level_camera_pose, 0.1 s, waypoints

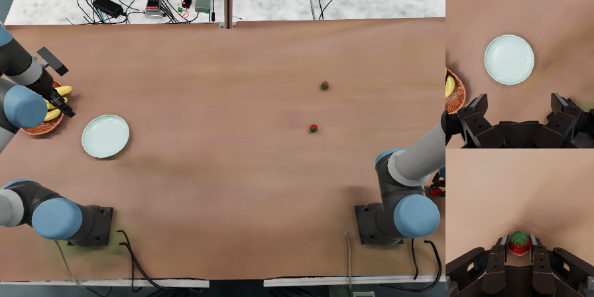R 794 1004 228, -1 100 0, 63 0 -77, 27. L -505 698 427, 0 100 0, 73 0 -68, 85. Camera 1033, -2 93 37, 100 2 0
R699751307499600500563500423027 L374674357500600500573500432085

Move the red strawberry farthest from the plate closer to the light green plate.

R699751307499600499562500422000
